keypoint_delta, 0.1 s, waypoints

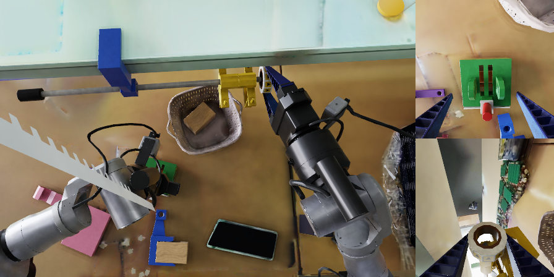R 122 592 272, -28 25 92, 2 97 -26, 58. L -152 855 100, 6 97 25, 97 0 -26, 103. Camera 924, 0 97 24, 100 0 0

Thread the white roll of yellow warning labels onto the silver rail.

R455499497494538487493459509 L500501499506498502497500502
